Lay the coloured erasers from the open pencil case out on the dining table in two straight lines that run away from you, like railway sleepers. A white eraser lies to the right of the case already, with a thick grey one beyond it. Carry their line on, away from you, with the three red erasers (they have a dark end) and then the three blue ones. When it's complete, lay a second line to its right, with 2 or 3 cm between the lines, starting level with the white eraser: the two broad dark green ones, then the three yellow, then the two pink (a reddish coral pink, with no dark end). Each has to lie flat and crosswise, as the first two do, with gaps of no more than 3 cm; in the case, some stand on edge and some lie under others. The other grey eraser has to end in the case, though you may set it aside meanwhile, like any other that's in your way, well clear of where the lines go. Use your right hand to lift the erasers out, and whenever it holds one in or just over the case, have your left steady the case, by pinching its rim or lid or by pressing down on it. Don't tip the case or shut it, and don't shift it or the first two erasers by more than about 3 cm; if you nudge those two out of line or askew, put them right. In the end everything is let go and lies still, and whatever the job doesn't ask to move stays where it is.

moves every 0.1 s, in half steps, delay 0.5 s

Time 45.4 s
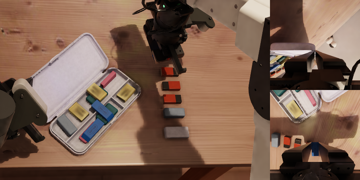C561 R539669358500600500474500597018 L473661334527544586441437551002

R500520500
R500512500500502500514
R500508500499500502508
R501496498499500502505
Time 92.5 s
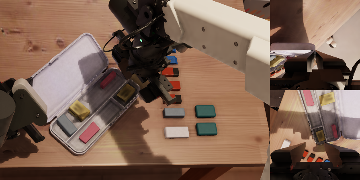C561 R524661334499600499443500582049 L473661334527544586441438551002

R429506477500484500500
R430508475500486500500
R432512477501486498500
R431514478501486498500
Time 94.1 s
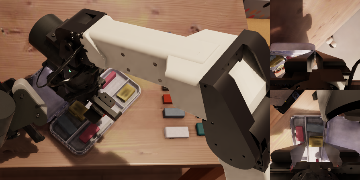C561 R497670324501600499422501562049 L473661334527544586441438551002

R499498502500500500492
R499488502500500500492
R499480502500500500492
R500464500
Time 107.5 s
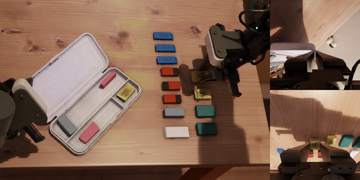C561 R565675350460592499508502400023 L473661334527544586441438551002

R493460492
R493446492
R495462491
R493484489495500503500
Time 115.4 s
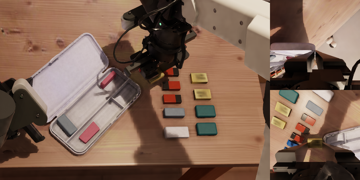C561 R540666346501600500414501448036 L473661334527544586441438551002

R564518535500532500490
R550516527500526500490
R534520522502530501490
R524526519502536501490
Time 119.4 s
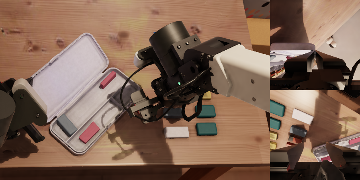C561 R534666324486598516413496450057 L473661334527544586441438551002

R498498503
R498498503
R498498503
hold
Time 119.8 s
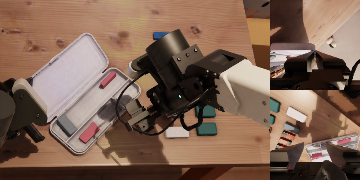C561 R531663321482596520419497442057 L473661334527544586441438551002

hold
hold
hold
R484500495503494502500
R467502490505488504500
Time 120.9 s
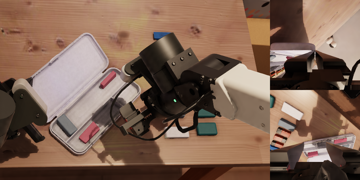C561 R523663318477595522425498433057 L473661334527544586441438551002

R449510490506492505500
R445516489509488505500
R453522491509486505500
R470522496509486505500
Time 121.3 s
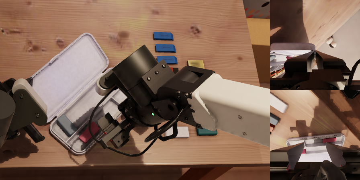C561 R514665315474594523430498428057 L473661334527544586441438551002

R489524501506492502500
R496522502
R498522503
R499522502
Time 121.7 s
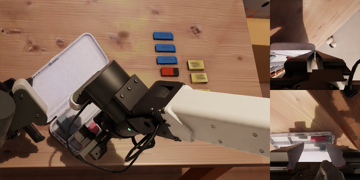C561 R504669312469592525437500422057 L473661334527544586441438551002

R500520503
R500516503
R500510503502500501478
R500504503500500500478
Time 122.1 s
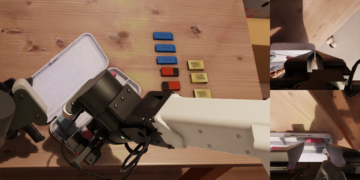C561 R503672312468591525440501420057 L473661334527544586441438551002

R500500503500500500488
R502500501500500500492
R502490501500502500492
R502480501500502500492
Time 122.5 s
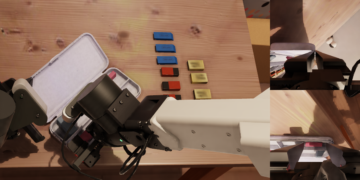C561 R503675312467591525440501420048 L473661334527544586441438551002

R502462501
R502452501
R503468500
R504490498
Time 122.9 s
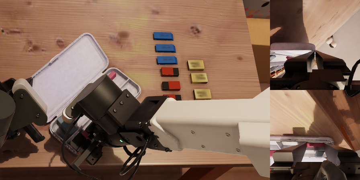C561 R503674312467591526440501420044 L473661334527544586441438551002

R505502497
R503502500
hold
hold
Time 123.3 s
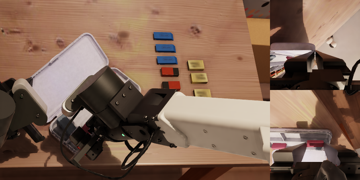C561 R503667313466590526440501420044 L473661334527544586441438551002

R516496515500510500490
R530492529500522500490
R549492544500526500490
R557496550498524499490
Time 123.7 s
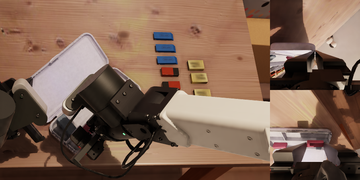C561 R503667313467591526439501421044 L473661334527544586441438551002

R552498544498520499490
R551498542500518500490
R552498546500516500490
R556500549500516500490
R554500548500516500490
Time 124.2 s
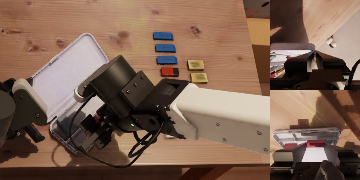C561 R512666321472591531428501431044 L473661334527544586441438551002

R553500549499516502490
R551500548499516502490
R551502548499516502490
R553502549499516502490
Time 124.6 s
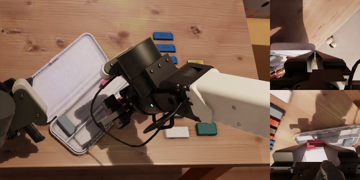C561 R521666329476591534420502440044 L473661334527544586441438551002

R553502549500516500490
R551502548502516501490
R553504549502516501490
R552504551500516503490
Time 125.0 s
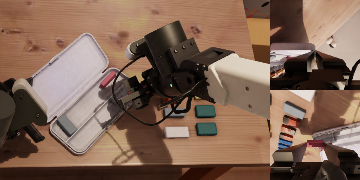C561 R532666339481591537412501452044 L473661334527544586441438551002

R550504552500516503490
R553506552500516503490
R551508548500516500490
R552510551500518500490
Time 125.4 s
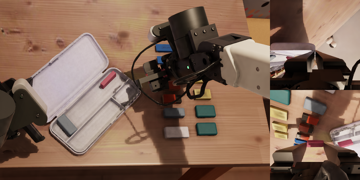C561 R542667347486591539408502462044 L473661334527544586441438551002

R552514551500520500490
R544512537500516500490
R533516529502520501490
R527520527502524501490
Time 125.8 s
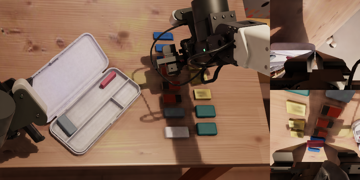C561 R553668358491591540403501474044 L473661334527544586441438551002

R518526519502518501490
R510526510502510501490
R503522505
R503518502
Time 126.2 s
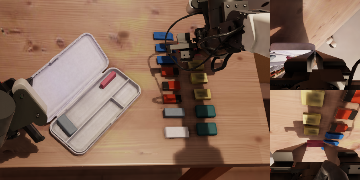C561 R560671365496591541401501486044 L473661334527544586441438551002

R503510502500500500514
R503504502500500500511
R503492502500500500507
R502484501
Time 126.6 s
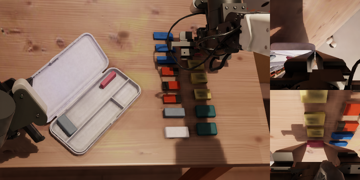C561 R562675367498591541400501492044 L473661334527544586441438551002

R503464500
R503450500
R503464500
R502488497
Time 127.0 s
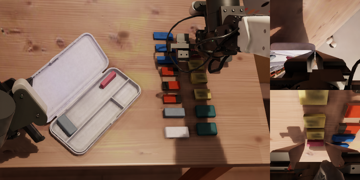C561 R562675367498591541400501492054 L473661334527544586441438551002

R504504495
R503502500
hold
hold
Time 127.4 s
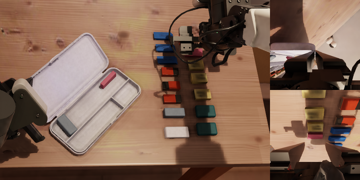C561 R561668368498590543400501492054 L473661334527544586441438551002

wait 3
R489496491492488497505
R478492485483476492505
R461492475479468488500
R452498464476466489500
R448502459476466489500
R451502462476468489500
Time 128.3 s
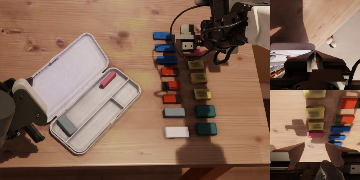C561 R561667367498592539401502489057 L473661334527544586441438551002

R454502464477468487500
R460502466477470487500
R474502475485480490500
R470486471482476491500
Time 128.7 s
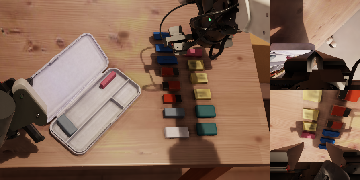C561 R553666362497597526405506469058 L473661334527544586441438551002

R459470468477470487500
R467478471482476491500
R490494477489490494500
R506502489
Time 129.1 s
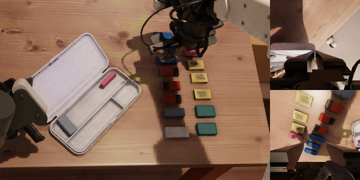C561 R546666357500599515411507454058 L473661334527544586441438551002

R502502497
R502502497
R502502497
hold
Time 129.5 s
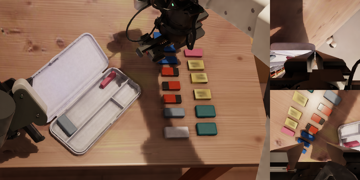C561 R541662354503600507418506443058 L473661334527544586441438551002

R482502491495492496500
R464502484491486495500
R440502476488484496500
R430502473488486496500
R443502475491490495500
R445504477492490497500
R439504474491490495500
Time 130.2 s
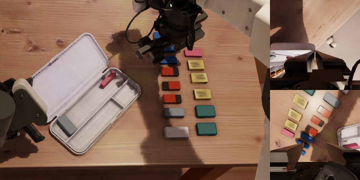C561 R539662353505600504421507439058 L473661334527544586441438551002

R439506474491490495500
R440510473489490494500
R437514473488488496500
R449520475487486494500
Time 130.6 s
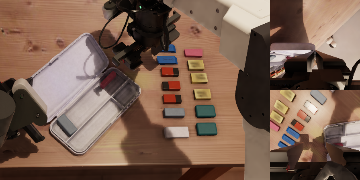C561 R526663348508600499428505431058 L473661334527544586441438551002

R466522478487486494500
R489520489491492495500
R496520492494496498500
R497520495
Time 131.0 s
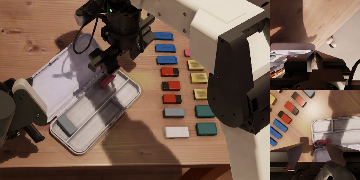C561 R515665345511599495433504426058 L473661334527544586441438551002

R495522496
R494520498
R494518498
R495510496499498502477
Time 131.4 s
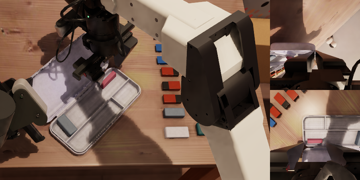C561 R512669343515598490437502422058 L473661334527544586441438551002

R495504496499498502477
R495500496499500502487
R495500496499500502494
R495490496499500502494
